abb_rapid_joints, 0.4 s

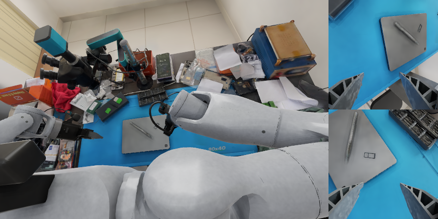R joints 132 7 -167 -140 67 50 -9, 244 -150 86, 21 30 -93, 82 -57 0, 59. L joints -11 -2 42 -125 -120 54 11, 209 182 97, -12 -52 -85, -20 -82 53, 59. Camera 41 -209 709, 39 12 -91, -10 -98 -17
T_ROB_R: MoveAbsJ [131.7,6.7,-167.3,-139.9,66.8,49.9,-8.6], vmax, fine, tool0;
T_ROB_R: g_MoveTo 58.6;
T_ROB_L: MoveAbsJ [-10.8,-1.6,41.9,-124.7,-120.1,53.9,10.6], vmax, fine, tool0;
T_ROB_L: g_MoveTo 58.8;

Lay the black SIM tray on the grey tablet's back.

T_ROB_R: MoveAbsJ [131.9,6.5,-167.4,-140.3,66.9,49.8,-8.6], vmax, fine, tool0;
T_ROB_R: g_MoveTo 59.8;
T_ROB_L: g_MoveTo 59.6;
